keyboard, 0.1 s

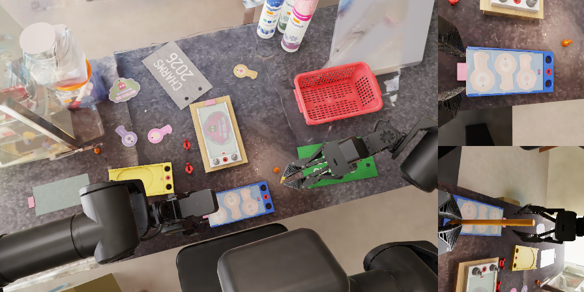R 168 814 129, -78 57 -28, -35 -2 94, 6. L -42 877 55, 41 91 10, 24 0 -97, 44. Camera 931, 0 97 26, 100 0 0

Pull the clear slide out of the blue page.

R> a9 f16 s6 e2 j2 x6 L> x1
